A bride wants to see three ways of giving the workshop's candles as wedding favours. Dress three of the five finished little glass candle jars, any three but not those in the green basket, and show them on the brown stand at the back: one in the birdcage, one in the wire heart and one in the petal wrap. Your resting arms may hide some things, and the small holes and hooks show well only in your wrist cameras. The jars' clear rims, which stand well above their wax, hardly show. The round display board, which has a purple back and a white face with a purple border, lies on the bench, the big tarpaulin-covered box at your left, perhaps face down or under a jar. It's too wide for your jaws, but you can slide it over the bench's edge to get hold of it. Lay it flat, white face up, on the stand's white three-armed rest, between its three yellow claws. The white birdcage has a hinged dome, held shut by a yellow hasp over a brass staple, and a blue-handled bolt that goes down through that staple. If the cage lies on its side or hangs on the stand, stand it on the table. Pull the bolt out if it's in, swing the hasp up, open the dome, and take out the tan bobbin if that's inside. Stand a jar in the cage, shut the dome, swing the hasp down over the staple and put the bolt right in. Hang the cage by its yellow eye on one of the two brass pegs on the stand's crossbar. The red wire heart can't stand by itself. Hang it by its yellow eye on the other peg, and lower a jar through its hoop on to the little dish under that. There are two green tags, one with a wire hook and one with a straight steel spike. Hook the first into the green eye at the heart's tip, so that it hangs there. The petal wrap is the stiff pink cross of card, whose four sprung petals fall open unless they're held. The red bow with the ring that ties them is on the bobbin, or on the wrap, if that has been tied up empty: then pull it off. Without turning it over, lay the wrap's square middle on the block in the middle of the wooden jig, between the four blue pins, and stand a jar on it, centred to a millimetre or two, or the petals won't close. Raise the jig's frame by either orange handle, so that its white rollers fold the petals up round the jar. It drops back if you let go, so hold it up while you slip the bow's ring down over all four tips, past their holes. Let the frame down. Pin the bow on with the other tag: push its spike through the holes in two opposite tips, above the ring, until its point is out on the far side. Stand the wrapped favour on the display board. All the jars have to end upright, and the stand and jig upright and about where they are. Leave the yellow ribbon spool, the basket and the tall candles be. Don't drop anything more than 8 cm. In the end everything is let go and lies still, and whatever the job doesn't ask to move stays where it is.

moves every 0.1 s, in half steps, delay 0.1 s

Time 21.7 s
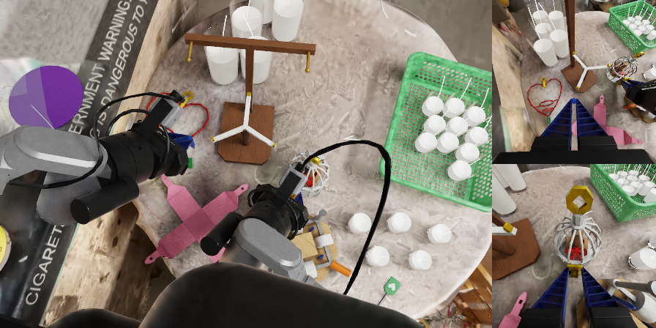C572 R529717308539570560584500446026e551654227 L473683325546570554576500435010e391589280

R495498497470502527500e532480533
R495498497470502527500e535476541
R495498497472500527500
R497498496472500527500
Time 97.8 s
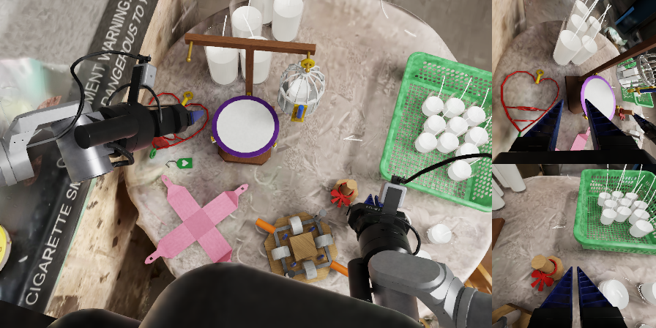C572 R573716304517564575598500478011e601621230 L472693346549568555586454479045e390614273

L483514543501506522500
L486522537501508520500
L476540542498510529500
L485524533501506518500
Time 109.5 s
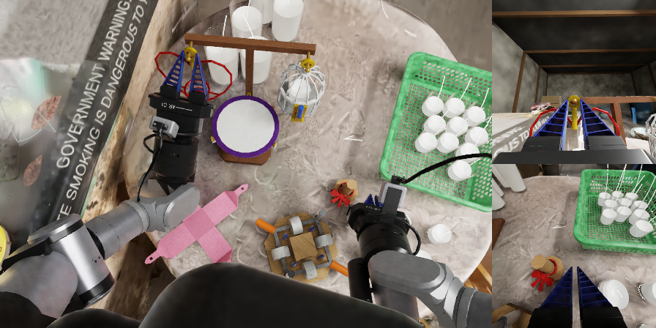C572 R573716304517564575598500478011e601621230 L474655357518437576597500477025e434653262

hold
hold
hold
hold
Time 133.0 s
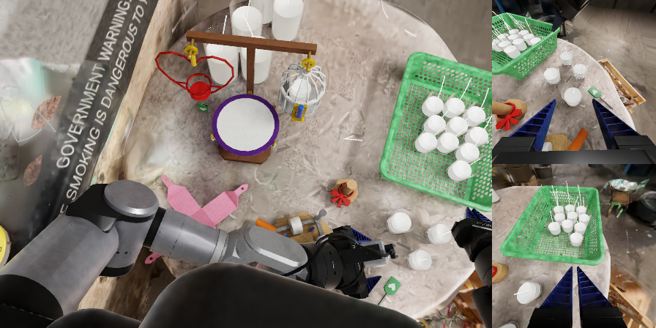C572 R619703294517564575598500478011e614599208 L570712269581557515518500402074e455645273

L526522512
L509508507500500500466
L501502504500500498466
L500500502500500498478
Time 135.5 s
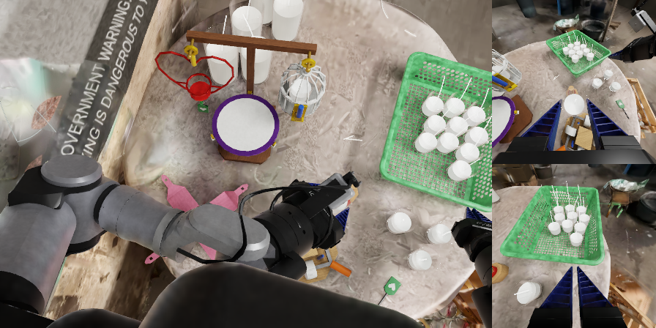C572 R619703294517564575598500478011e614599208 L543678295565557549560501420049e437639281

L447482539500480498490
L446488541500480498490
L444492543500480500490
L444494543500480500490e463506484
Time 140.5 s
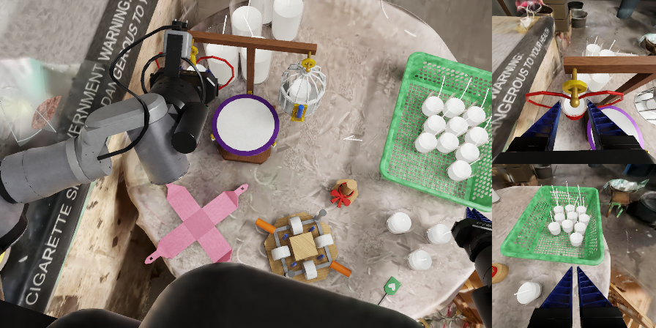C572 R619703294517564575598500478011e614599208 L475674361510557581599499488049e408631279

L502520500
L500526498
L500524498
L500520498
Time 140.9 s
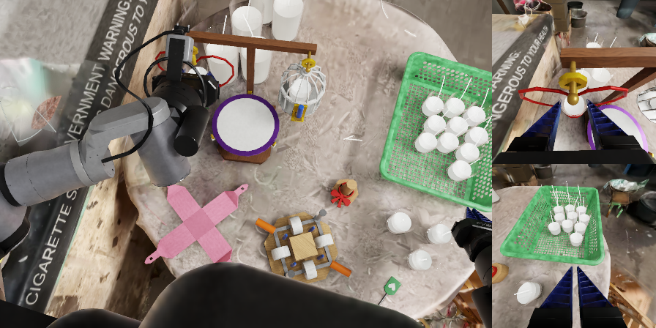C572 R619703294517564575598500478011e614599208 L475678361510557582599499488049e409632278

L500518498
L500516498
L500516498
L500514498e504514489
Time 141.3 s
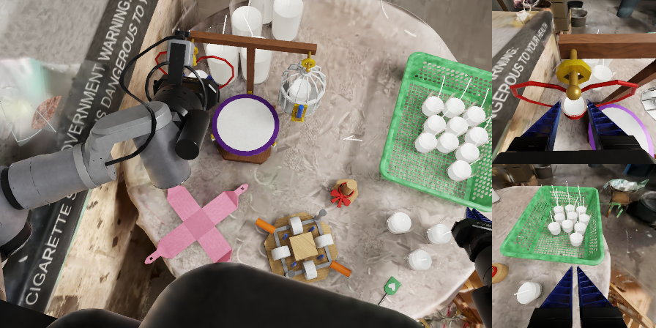C572 R619703294517564575598500478011e614599208 L475681361510557581599499488049e409633277

L500510498e503512491
hold
hold
hold
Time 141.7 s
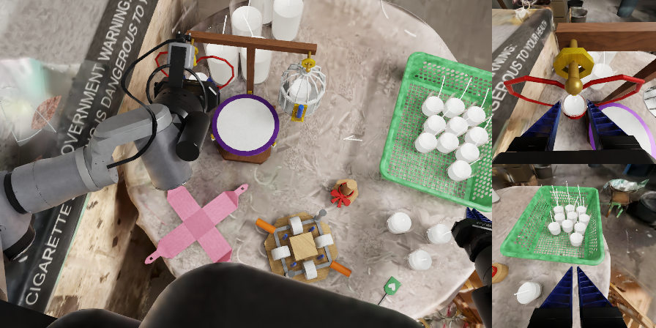C572 R619703294517564575598500478011e614599208 L475682361510557581599499488049e409634276

hold
hold
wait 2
R474500504486504504500 L500500500500502502518
R470502503485506504500 L500500500500502502518
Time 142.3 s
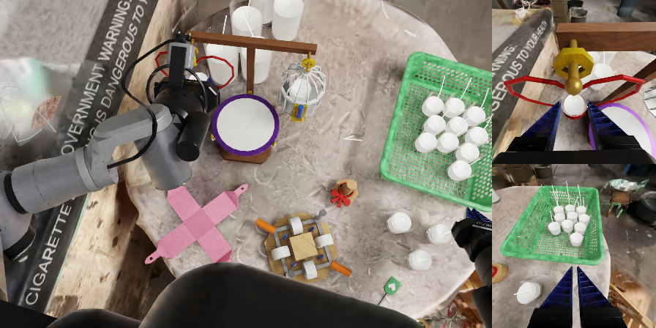C572 R619704294518566573597499477011e614598209 L475682361510557581599500488051e409635276

R446494517483504507500 L500500500500500500513
R464502506485504504500
R448494516483504507500
R440502507471510509500
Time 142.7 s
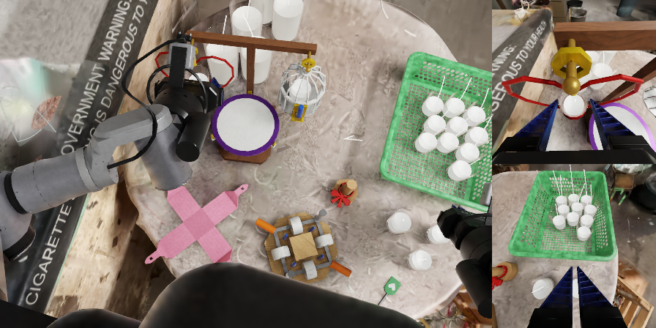C572 R612704294518576563596500472011e613594216 L475682361510557581599500488065e409635276

R446496519485502506500e491498534
R454494515485502504500e490504528 L496494476
R442504503471512511500 L493490453
R451494520483504507500 L498496462
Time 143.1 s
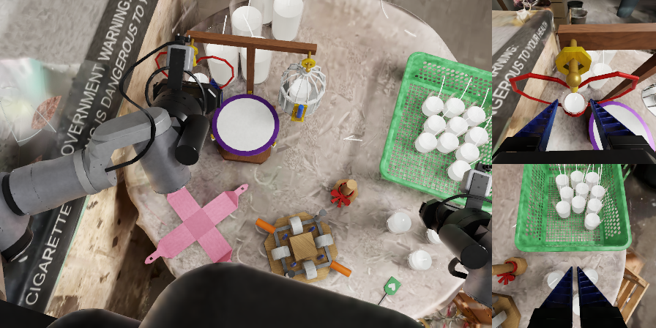C572 R601705295516587547594501466011e611593225 L474681358510557582599500488065e408635275

R460494516483504505500 L498496460
R446504506471510507500e473516549 L494490450
R454496519485504504500e483520531 L498496462
R488496512 L493512459491508506500
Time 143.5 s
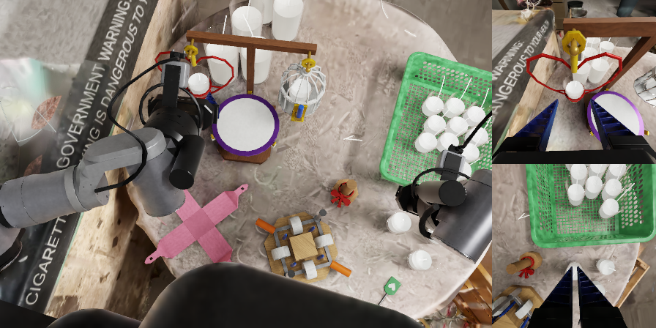C572 R590705298513594532593500463011e606593235 L473680349510557582599500488065e405635272

R506502497 L483524444483514511500
L485524446483514509500
L485522446483514509500e475490484
L484526438481516511500e473490482
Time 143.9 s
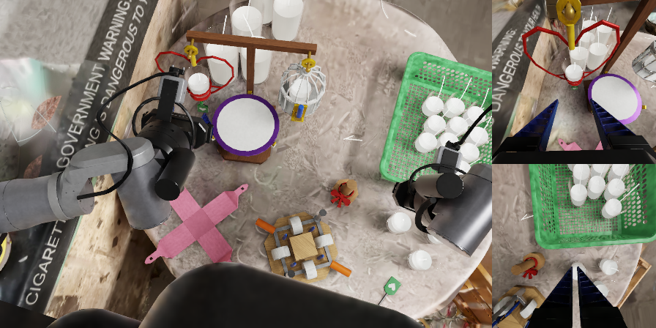C572 R589705298513594532592500462011e606594236 L471684339513566574598504479065e400632270

L483524446483512509500
L483522446483514509500
L482526438481516511500
L485522446483514509500
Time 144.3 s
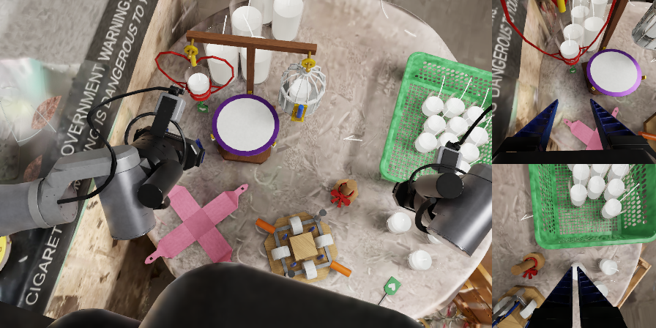C572 R589705298514594532592500462011e606594236 L467689328515576564595508468065e395629268

L485522444483514509475
L482526438481516511475
L487524443483514509484
L485522446483514509500
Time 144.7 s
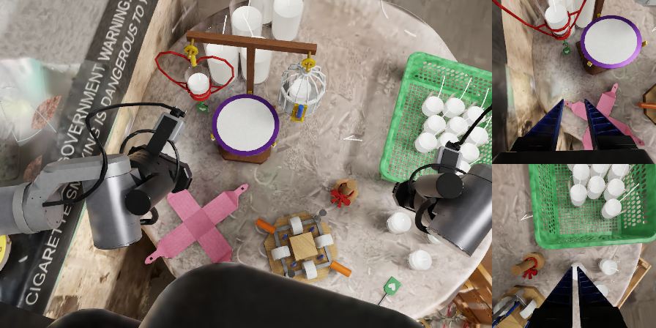C572 R589705298514594532592500462011e606594236 L464694316516584552590509458042e391625267

L482526438481516511500e490498489
L485524446483514511500e494502489
L485524444483512509500
L484526438479516509500
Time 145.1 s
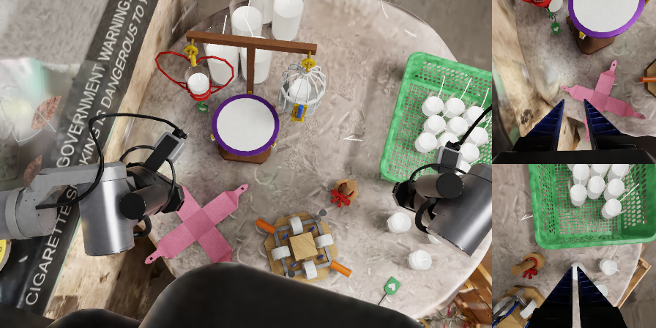C572 R589705298514594532592500462011e606594236 L460698305514591540585510448041e389624266

L483522444481514509500
L486522448483514509500
L482526438481516511500
L483522446483514511500
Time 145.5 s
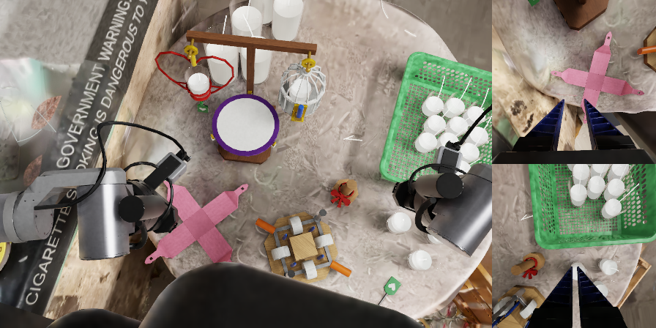C572 R589705298514594532592500462011e606594236 L457703293511596525578508438041e389623266

L483522446483514511500
L485522444483514509500
L485522446483512509500
L491514469491508506500e503514491
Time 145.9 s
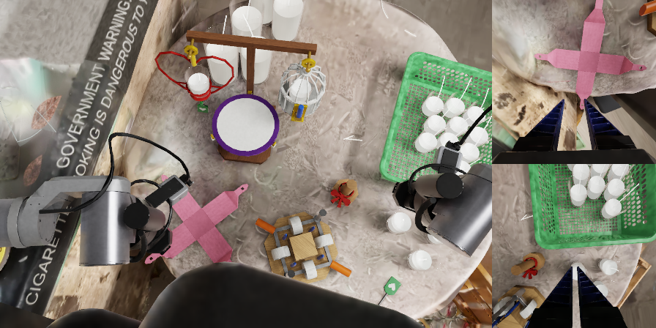C572 R589705298514594532592500462011e606594236 L453708282506599513571505430041e389624265

L494512475492506503500e502514489
L494512473490506504500
L493512471491506506500
L496508476492506503500
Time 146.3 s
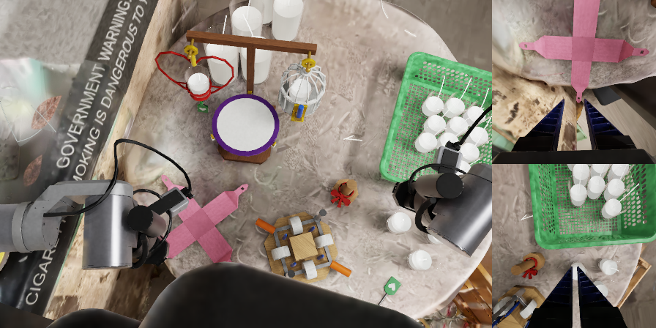C572 R589705298514594532592500462011e606594236 L452710276503600507567503426041e389626264

L497506482494506503500
L496506486
L498506484496504501500
L499506482494504501500
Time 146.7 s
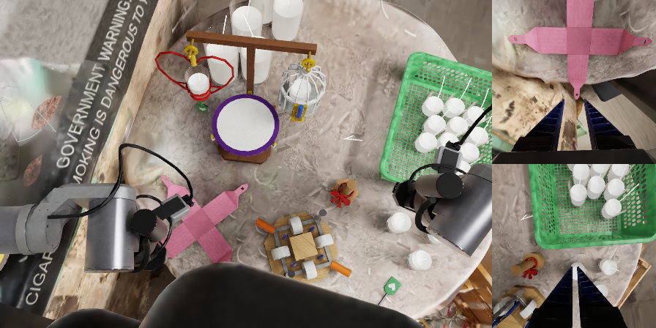C572 R589705298514594532592500462011e606594236 L451712273501600504565502424041e390626264

L498506484494504503500
L498506488
L501504494
hold
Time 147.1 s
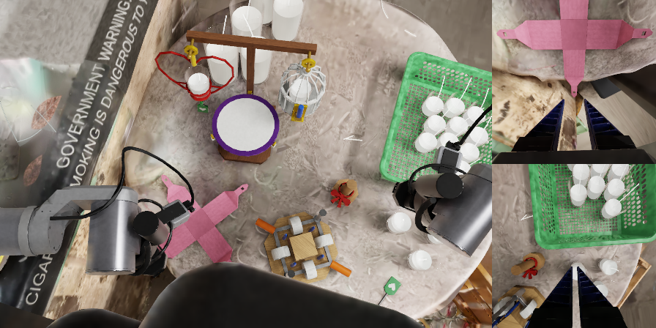C572 R589705298514594532592500462011e606594236 L450712271499600501563501423041e391627264

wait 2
L502526498
L500550500
L498562498498502500500
L498558500
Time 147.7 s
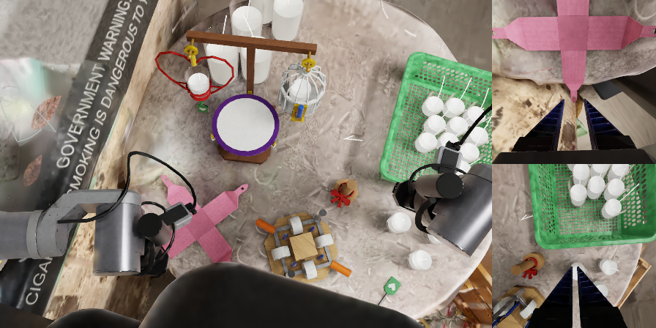C572 R589705298514594532592500462011e606594236 L450719271500600501563501422041e392630263

L500536498
L500514498500500500467
L502502500500500500467
L500500498498500500479
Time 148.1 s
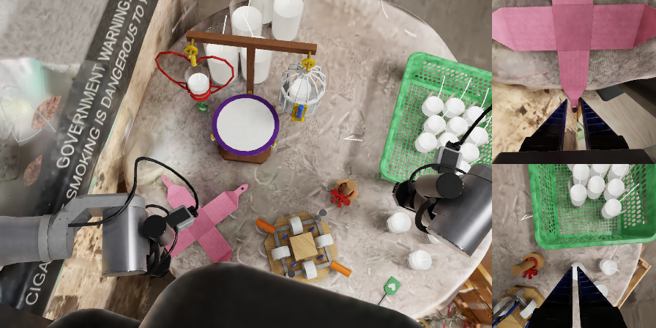C572 R589705298514594532592500462011e606594236 L450725271500600501562501422021e393632262

L500500498500500500494
L500500498500500500494
L500500498500500500494
L502460498
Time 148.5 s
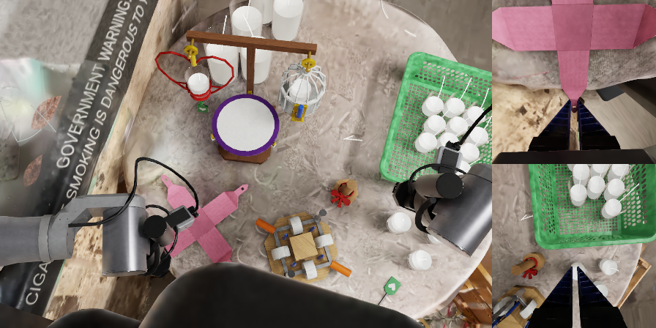C572 R589705298514594532592500462011e606594236 L450725271499600501562501422014e393632262

L500420500
L503440508
L505480505
L500498502
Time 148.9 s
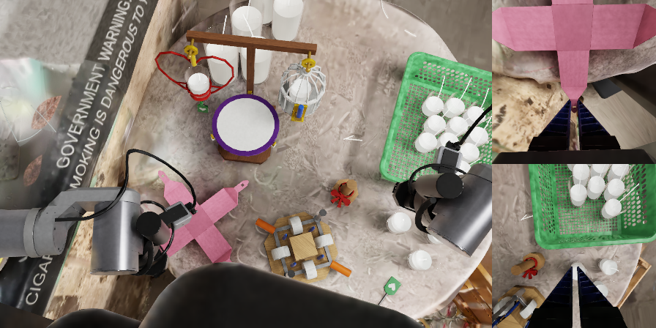C572 R589705298514594532592500462011e606594236 L450715271499600501562501422014e391628264

hold
hold
L522458501500506498490
L544418499500514498490
L561402503502518498490
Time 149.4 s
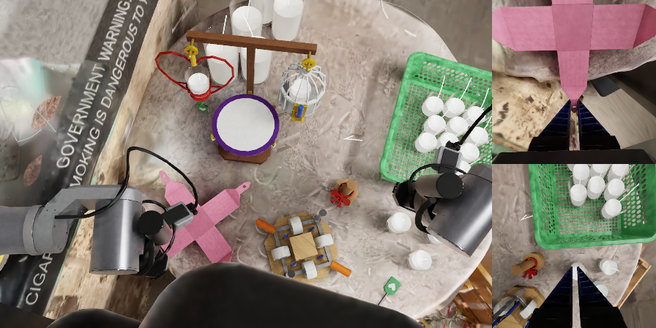C572 R589705298514594532592500462011e606594236 L452710270499600499560500420014e393628266

L561404501502516498490
L569416501502516498490
L575430502504518497490e587488577
L577452500502516498490e590480573
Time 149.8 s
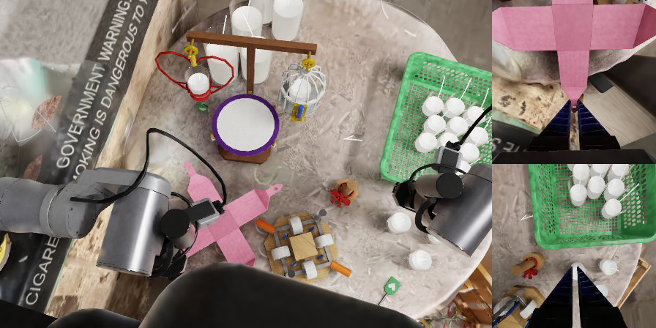C572 R589705298514594532592500462011e606594236 L465692269499600499551500414014e405629277

L571470501502514500490
L561480499502510500490
L561490499502510500490e572484535
L562498498500510502490e572476535
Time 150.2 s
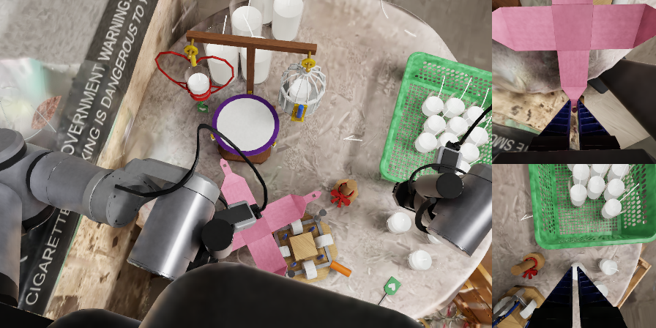C572 R589705298514594532592500462011e606594236 L479686269500600500543500410014e422628287

L563500500500510502490
L564500496500508500490
L566506496500510500490e570478517
L568514497500512500490e572470517
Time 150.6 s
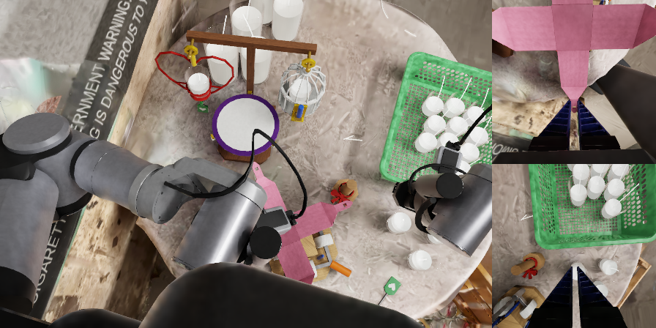C572 R589705298514594532592500462011e606594236 L493686268500600500536500407014e436625292

L561514503502512502490
L536536498500512502490
L518552499500510500490
L504546497e507488505
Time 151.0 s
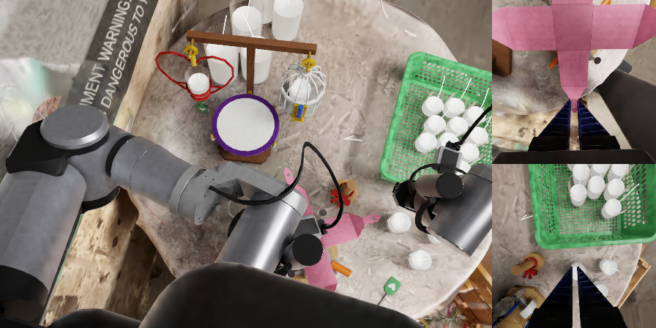C572 R589705298514594532592500462011e606594236 L503691268500600501528501404014e447622293

L502536498e507480509
L499532508
L498530502
L500524498
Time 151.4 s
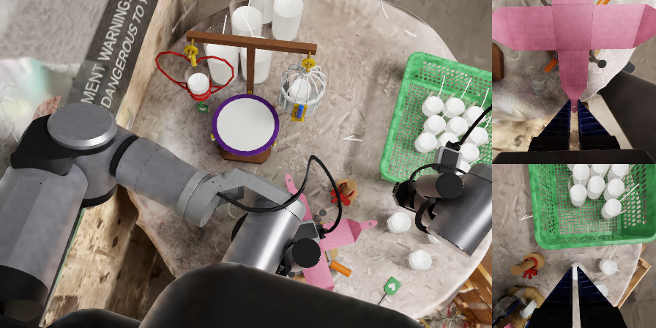C572 R589705298514594532592500462011e606594236 L503699268500600501527501404014e447622293

L500520498
L500516500e502494502
L500516498e505494503
L498514502
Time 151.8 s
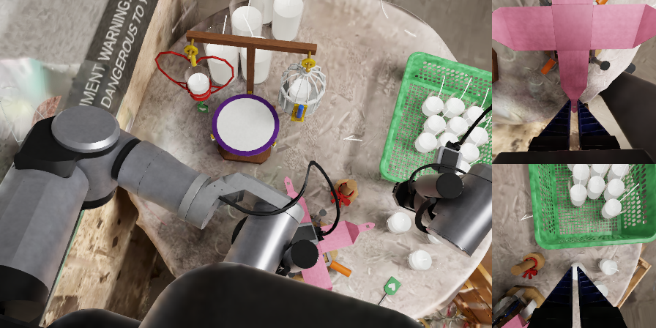C572 R589705298514594532592500462011e606594236 L503702267500600500527500404014e448622293

L498516502
L500512500
L500506498
hold
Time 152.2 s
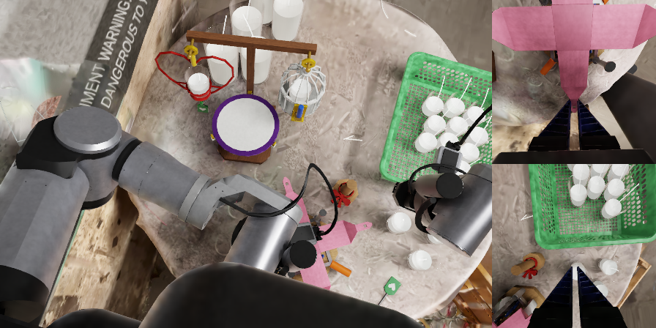C572 R589705298514594532592500462011e606594236 L503705268500600500527500404014e448623293

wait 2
L502508498
L504514499
L502518500
L500516500
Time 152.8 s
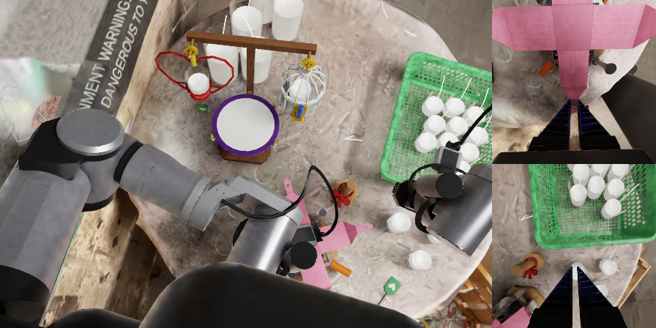C572 R589705298514594532592500462011e606594236 L504707268500600500527500404014e448624292

L498516498
L500514500
L500514500
L500514500
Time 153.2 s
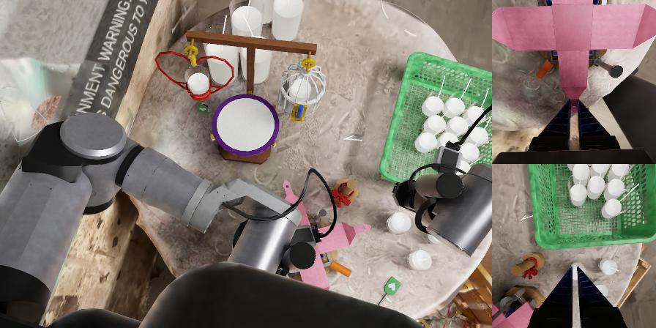C572 R589705298514594532592500462011e606594236 L504709267500600500527500404014e448625291

L498510500
L500504500500500502527
L500502500500500502527
L500500500500500500520
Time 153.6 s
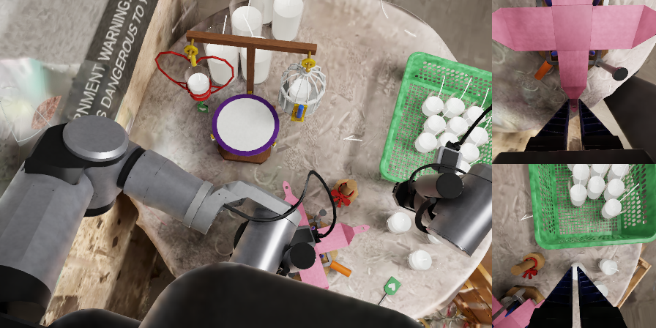C572 R589705298514594532592500462011e606594236 L504711267499600500527500404028e448626291

hold
hold
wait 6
R506500471500510500500 L500472500
R511500442500520500500 L500444500
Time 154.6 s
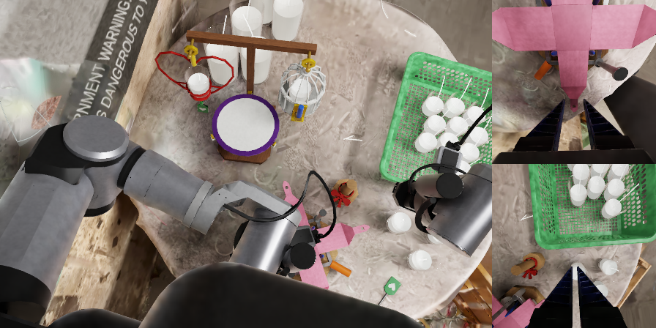C572 R590705297514594532592500460011e606594235 L503710267499600500527500404039e448625291

R511500425498520500500 L502434502
R507500426498518502540 L483472523
R507502426498520502540 L465506546
R509502428498520500540 L455520552
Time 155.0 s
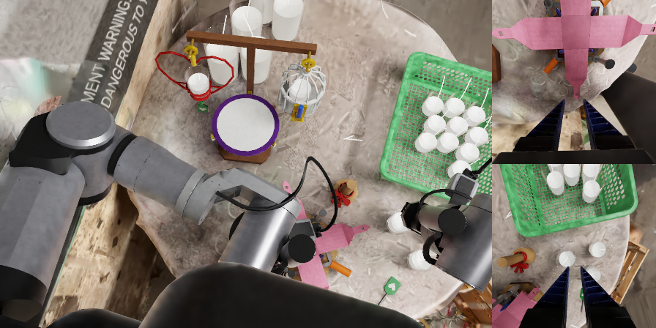C572 R592704284519594529585500447033e610592227 L501702270500600500526500404039e445621294

R509502426498518500532e517502451 L457522549
R510502423498520500520e516502449 L455522552
R507500428500520502508 L455522550
R500500460500510502500 L457522549
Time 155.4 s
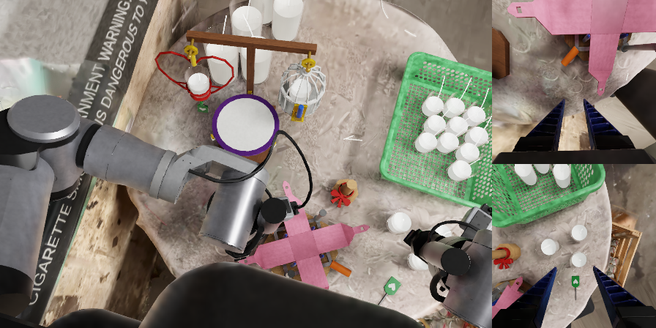C572 R595705269523594526576500434073e613592219 L493706281500600500526500403039e435619295

R498500486 L455522550
L457520547
L474514528e477506494
L479510522e483508493
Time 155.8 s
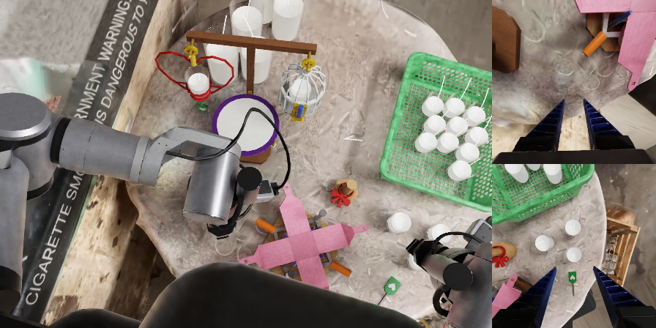C572 R595705266523594525574500432073e614591216 L485710291500600501526501404039e427617294

L479510523
L480510525
L485508519
L486506514
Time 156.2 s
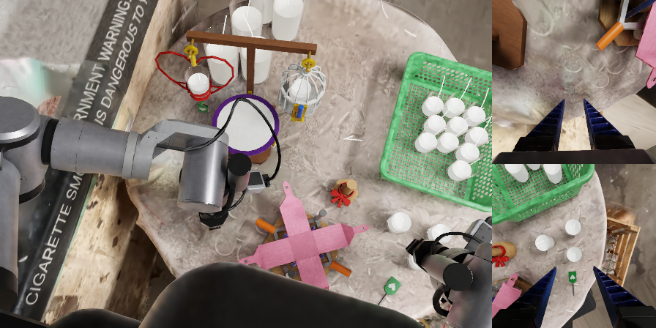C572 R595705266523594525574500432073e614591216 L481712295500600500526501404039e424618293

L488506512
L491506509
L491504509
L491504509
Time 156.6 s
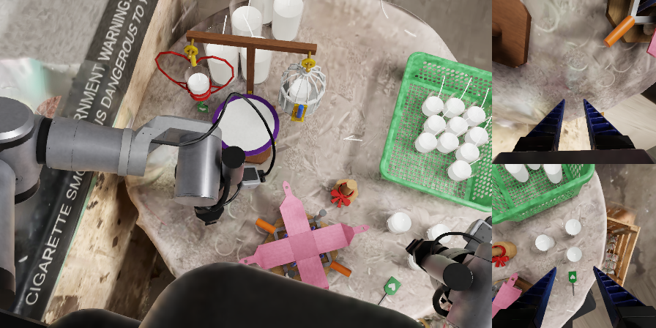C572 R595705266523594525574500432073e614591216 L479713297500600500526501404039e422617293

L492504511
L495504507
L496502503
hold
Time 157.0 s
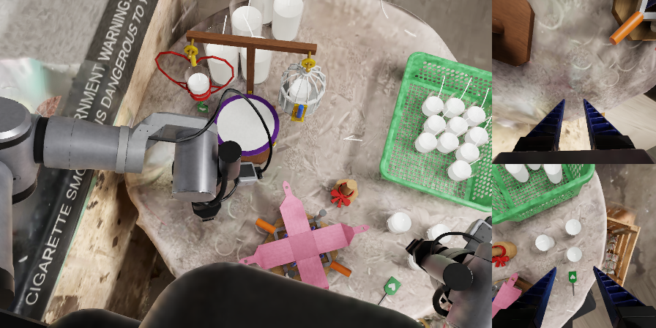C572 R595705266523594525574500432073e614592216 L477714299499600500527501404039e422617293

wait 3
R505520505
R509534509
R509538507
R508524501
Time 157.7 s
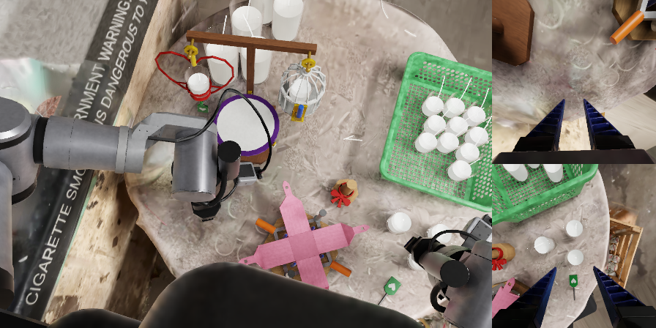C572 R596709268523594526574500433073e613594218 L477714299499600500527501404039e421617293

R506520501
R506522501
R504522501
R504518501
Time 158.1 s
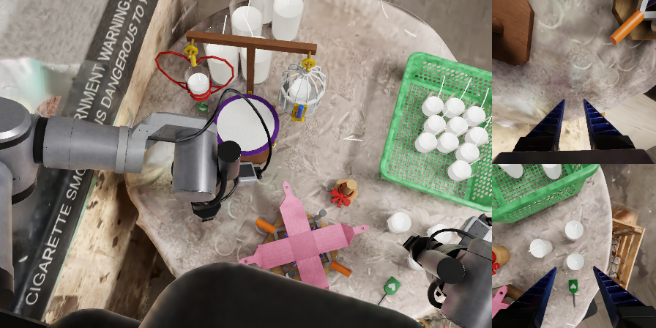C572 R597712269523594525574500433073e613596219 L477714299499600500527500404039e421617293

R504516501
R504516499
R504516499
R504514499
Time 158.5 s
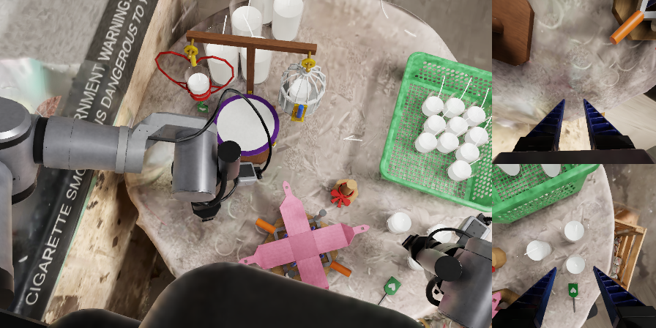C572 R598715269523594525574500432073e612598220 L477714299499600500527500404039e421617293

R504510497500500498466
R501506496500500498466
R499504496498500500478
R499504496498500502491
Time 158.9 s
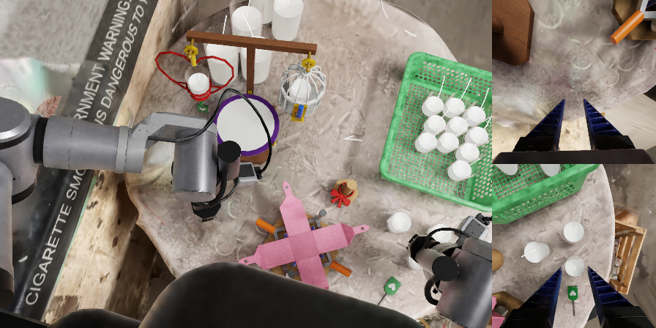C572 R598716270524594526574500433050e612599221 L477714299499600500527500404039e421617293

R499504496500502500491
R499502496500500500491
R497502496
R499504496
